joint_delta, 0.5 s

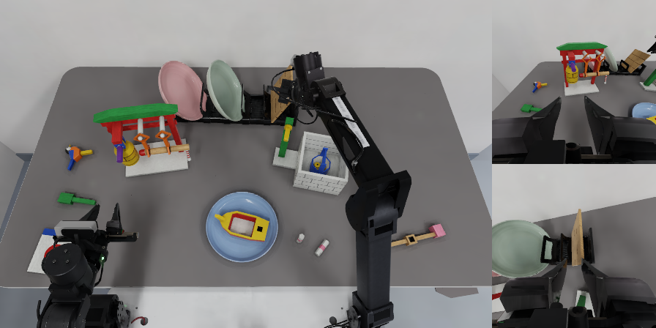R joints 15 128 125 -45 -2 22, 575 -141 170, 62 16 -77, -3 -97 -23, 26. L joints 0 13 22 -28 1 -1, 229 301 190, 94 1 -34, 1 -100 0, 40. Camera -3 -9 880, 45 -1 -89, 0 -100 1

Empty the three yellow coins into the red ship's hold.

R501494495493501501501 L500500500500500500499
